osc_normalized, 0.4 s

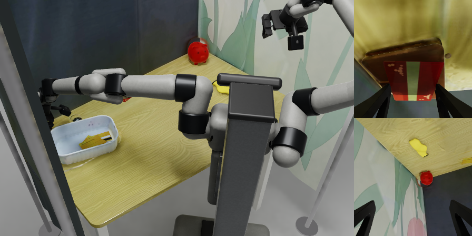R 309 -92 440, 47 17 -87, -34 94 1, 89. L 143 772 31, -21 26 -94, -77 -63 -1, 53. Base. Camera -797 81 1031, 73 11 -67, 15 -99 0

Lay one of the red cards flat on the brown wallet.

[0.000, 0.000, 0.000, 0.000, 0.000, 0.000, -0.98, 0.025, 0.001, 0.034, 0.004, -0.014, -0.001, -0.52, 0.000, 0.000, 0.000]
